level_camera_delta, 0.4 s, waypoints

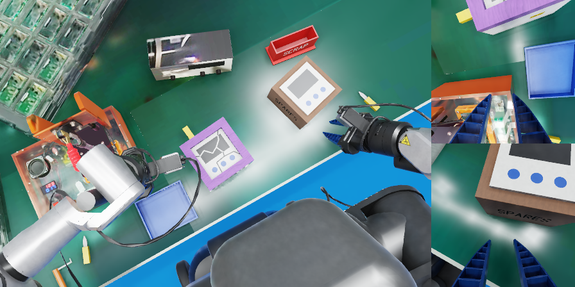R 339 1011 207, -48 82 31, 55 1 84, 35. L -184 925 76, 3 99 13, 33 12 -94, 32. Camera 1071, 0 99 16, 100 0 0

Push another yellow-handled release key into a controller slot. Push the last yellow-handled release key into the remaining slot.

R609509555497516494501 L443511404488439495503
